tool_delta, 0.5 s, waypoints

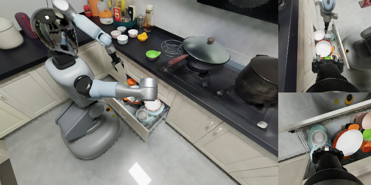R 43 1049 651, 11 97 22, -46 -14 87, 20. L -166 798 883, 33 93 -17, -81 19 -55, 66. Camera 1334, 1 79 61, 100 -1 0

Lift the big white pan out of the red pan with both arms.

R498524501501493496501 L502529564495502501501
